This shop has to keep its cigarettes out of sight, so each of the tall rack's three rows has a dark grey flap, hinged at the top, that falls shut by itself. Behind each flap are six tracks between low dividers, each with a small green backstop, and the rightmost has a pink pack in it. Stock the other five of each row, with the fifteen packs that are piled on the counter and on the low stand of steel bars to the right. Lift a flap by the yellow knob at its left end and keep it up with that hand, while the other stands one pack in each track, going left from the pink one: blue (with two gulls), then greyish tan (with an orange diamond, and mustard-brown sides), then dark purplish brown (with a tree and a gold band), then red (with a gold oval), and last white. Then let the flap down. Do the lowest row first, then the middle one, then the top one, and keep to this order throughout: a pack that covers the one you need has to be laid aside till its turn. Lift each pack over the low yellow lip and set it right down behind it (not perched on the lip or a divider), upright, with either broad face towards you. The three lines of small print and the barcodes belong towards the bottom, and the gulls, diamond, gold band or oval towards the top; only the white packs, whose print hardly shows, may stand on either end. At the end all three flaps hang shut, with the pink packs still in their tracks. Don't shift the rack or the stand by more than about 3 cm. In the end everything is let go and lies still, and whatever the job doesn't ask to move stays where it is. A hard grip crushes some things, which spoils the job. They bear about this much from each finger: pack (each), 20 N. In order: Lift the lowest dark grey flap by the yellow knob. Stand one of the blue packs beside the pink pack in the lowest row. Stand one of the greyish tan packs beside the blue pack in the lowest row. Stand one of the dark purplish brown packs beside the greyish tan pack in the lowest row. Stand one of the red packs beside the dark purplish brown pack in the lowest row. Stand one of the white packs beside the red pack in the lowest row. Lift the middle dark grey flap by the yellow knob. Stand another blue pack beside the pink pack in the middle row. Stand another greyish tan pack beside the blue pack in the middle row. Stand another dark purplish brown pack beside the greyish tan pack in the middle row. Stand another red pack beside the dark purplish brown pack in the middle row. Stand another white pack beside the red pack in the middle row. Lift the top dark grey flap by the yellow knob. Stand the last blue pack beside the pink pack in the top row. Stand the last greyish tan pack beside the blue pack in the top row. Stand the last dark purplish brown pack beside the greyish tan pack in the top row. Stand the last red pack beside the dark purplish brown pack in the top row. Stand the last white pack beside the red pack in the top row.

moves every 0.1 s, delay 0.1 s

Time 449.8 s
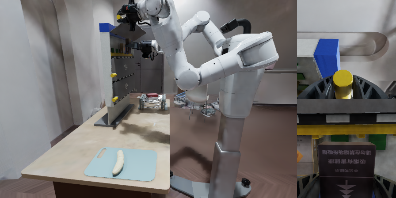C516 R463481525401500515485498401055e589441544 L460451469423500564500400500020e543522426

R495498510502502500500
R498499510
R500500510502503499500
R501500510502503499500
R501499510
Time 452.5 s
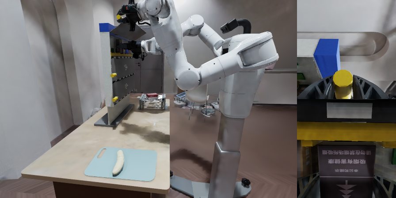C516 R447481531402500518482500402055e578448540 L460451469423500564500400500020e543522426

R500507499
R500507499
R500509499
R500508498
R500507498
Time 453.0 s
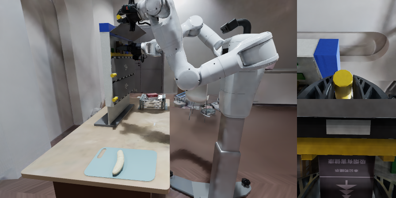C516 R446484531402500518482500402055e577449540 L460451469423500564500400500020e543522426

R500507499
R500506499
R500504499
R500502499
hold
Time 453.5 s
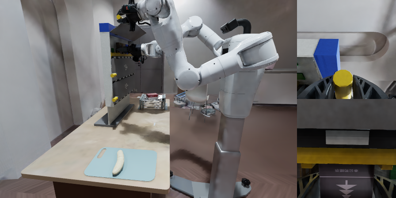C516 R446486531402500518482500402055e576450540 L460451469423500564500400500020e543522426

hold
R500501499500499500514
R500501499500499500512
R500501500499500500508
hold
R511500499
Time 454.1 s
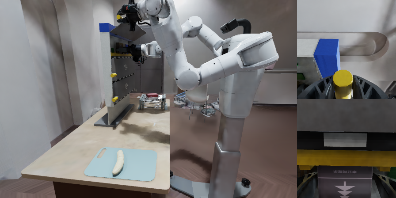C516 R446487530401500517483500401066e577449541 L460451469423500564500400500020e543522426

R522499497
R528502500496501499500
R530505505492502497500
R527509510487503496500
R523509511483505496500
